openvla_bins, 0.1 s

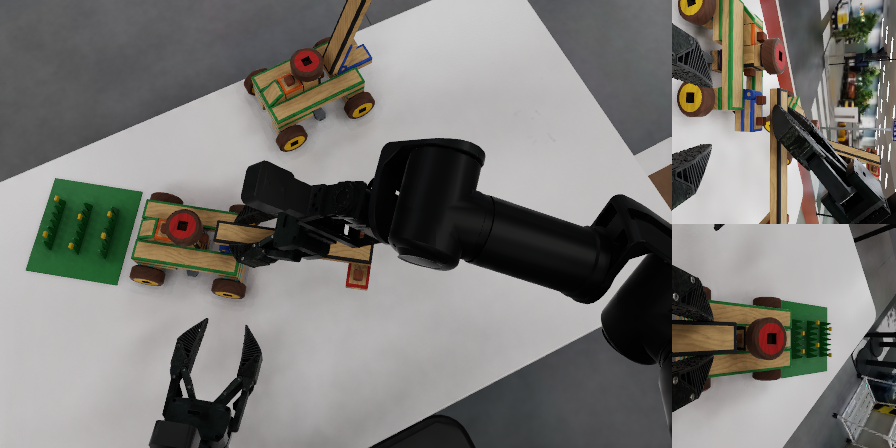R -137 15 917, -70 11 70, 16 -94 31, 31. L -152 141 907, 16 -83 54, 99 15 -5, 54. Camera 1004, 0 -31 -95

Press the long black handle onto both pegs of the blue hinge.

128 129 131 128 128 129 0 128 128 128 128 128 128 149
